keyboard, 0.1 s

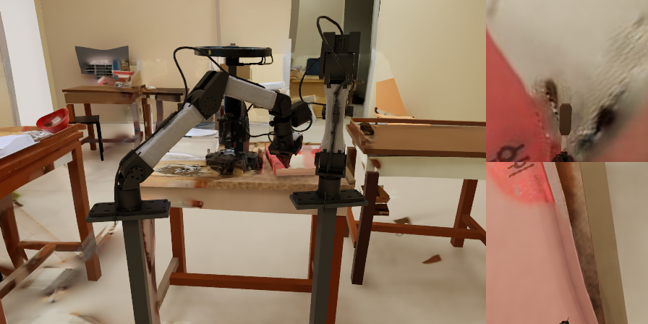R 331 279 1183, 8 96 26, 96 0 -29, 0. L 156 389 1143, 15 93 33, 88 3 -48, 1. Camera 413, 0 31 95, 100 0 0

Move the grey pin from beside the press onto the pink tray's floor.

L> x1
